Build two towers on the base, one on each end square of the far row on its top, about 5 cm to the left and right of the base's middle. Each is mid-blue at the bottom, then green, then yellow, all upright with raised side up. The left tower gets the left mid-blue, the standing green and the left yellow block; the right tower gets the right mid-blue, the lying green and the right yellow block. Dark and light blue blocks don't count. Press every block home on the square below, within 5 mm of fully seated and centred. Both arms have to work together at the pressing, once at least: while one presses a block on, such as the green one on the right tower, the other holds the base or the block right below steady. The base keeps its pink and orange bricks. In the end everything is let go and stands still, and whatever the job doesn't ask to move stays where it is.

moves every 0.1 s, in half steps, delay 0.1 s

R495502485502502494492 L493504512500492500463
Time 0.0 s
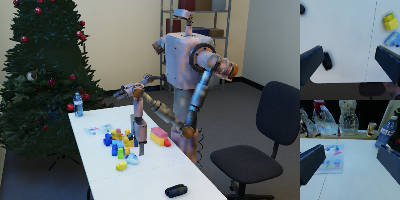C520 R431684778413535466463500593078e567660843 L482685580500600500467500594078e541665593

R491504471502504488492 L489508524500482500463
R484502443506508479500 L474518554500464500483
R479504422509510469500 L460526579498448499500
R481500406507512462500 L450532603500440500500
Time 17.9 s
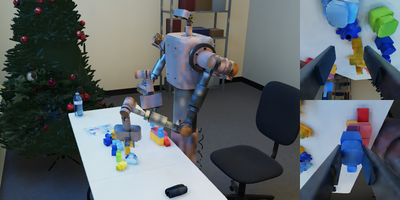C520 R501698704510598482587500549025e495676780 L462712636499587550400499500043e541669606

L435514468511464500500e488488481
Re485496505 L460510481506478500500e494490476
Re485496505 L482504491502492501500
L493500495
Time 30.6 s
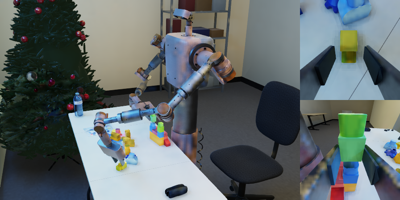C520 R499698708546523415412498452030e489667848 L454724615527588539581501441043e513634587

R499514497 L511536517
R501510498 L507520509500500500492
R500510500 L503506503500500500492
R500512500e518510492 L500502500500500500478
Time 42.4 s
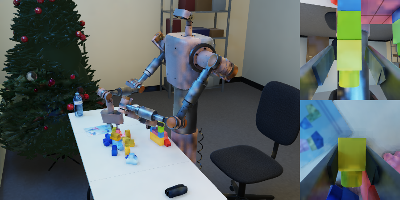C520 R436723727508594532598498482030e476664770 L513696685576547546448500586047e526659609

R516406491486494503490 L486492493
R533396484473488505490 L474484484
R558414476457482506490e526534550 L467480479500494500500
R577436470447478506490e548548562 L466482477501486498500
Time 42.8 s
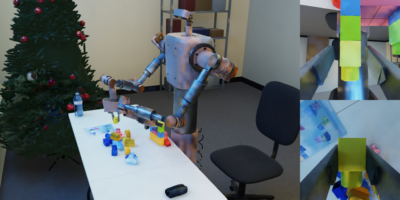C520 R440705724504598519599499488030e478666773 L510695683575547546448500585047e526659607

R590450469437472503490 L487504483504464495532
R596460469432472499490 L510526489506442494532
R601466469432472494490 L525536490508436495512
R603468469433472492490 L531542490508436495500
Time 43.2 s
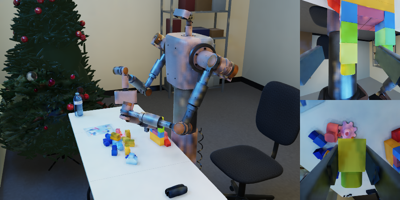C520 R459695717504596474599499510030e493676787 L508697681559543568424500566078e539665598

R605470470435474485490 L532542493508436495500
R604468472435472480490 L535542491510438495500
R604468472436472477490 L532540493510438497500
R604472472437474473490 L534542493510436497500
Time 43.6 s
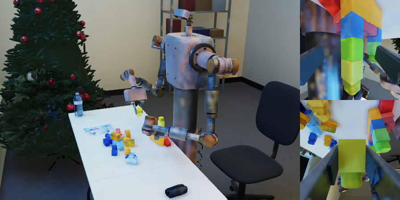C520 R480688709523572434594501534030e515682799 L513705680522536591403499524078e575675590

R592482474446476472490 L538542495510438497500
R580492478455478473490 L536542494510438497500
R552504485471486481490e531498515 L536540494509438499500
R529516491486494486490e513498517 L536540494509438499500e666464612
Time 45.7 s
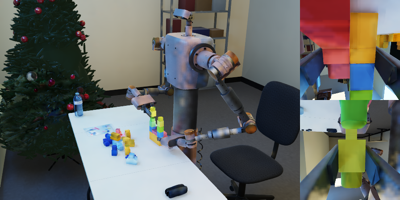C520 R501686703549532419586500552030e532682805 L515721689447525581416500446063e630672623

L500500500500500500483
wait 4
R497502509499500502490
R494506517
R496504511
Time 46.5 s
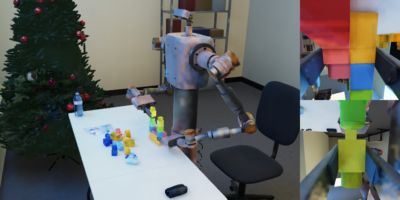C520 R500686704549532419585500552030e532682805 L515721689447525581416500446063e630672624

R499502504
R500508500
R499514502
R499514502
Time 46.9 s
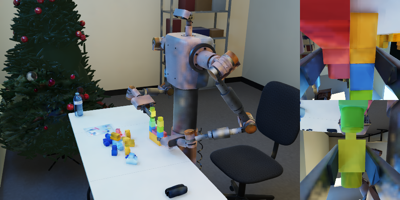C520 R500687705549532419585501552030e532682806 L515721689447525581416500446063e630672624

R500514500
R500512500
R500512500
R500512500e494500511
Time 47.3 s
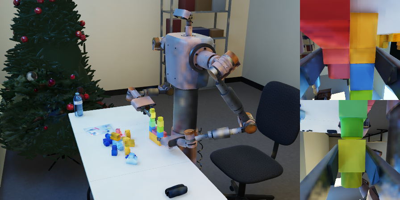C520 R500690705549532419585501552030e532682807 L515721689447525581416500446063e630672624

R500512500e493500512
R500514500
R500516500
R501516503
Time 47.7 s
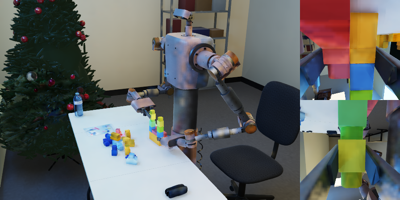C520 R500692705549531419585501552030e532682809 L515721689447525581416500446063e630672624

R502514501
R500516500
R500518500
R500512500
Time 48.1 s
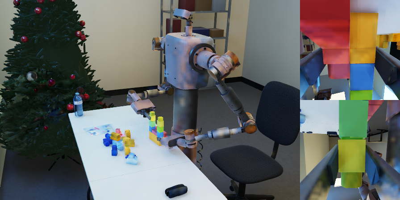C520 R500695705549531419585501552030e532682809 L515721689447525581416500446063e630672624

R500506500
R499506502
R499506502
R500506500
R500506500
R499506502
R499506502
R499506502501500503516 L500500500500500500517
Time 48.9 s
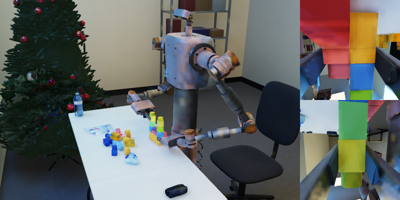C520 R500696705549530418585501552030e532682809 L515721689447525581416500446063e630672624

R499506502501500503516 L500500500500500500517
R500502500502500501506 L500500500500500500506
hold
hold
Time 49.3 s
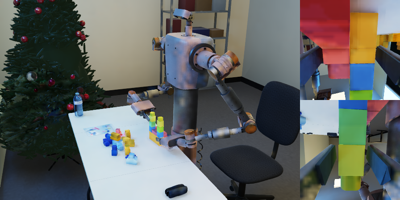C520 R500697705549532419585501552046e532682810 L515721689447525581416500446078e631672623

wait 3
R494496511 L508498490
R488490521 L515494478
R472480541 L528486457
R462472558 L538480442
R461462560 L539468440
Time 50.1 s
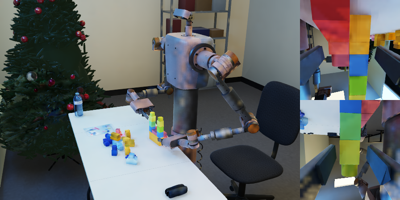C520 R497694711549532419585501552046e530682812 L518719683447525581416501445078e634670621

R464452557 L538458443
R473460539 L528464459
R482474525 L520476473
R491488512 L509488486
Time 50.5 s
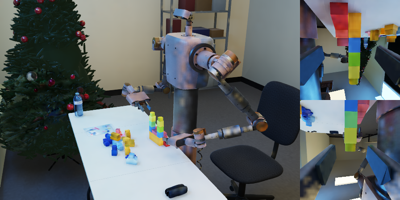C520 R490686722549532419585501552046e525682817 L525711672447525581416500445078e641664614

R497496503 L503498497e504500508
Le500502511
hold
hold
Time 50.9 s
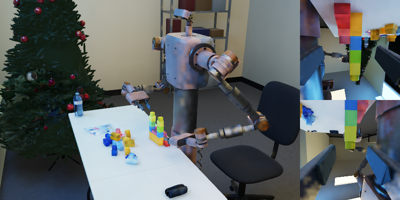C520 R490685722549532419586501552046e525681818 L526711671447525581416500446078e642664613

hold
hold
hold
hold
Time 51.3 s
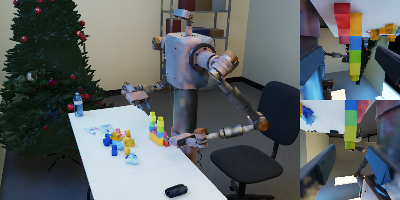C520 R490685722549532419586501552046e525681818 L526711671447525581416500446078e642664614

hold
hold
hold
hold
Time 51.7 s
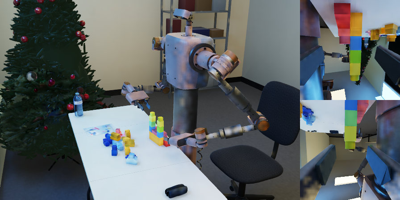C520 R490685722549532419586501552046e525681818 L526711671447525581416500446078e642664614

hold
hold
hold
hold
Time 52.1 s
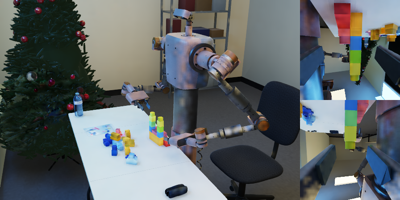C520 R490685722549532419586501552046e525681818 L526711671447525581416500446078e642664614

done
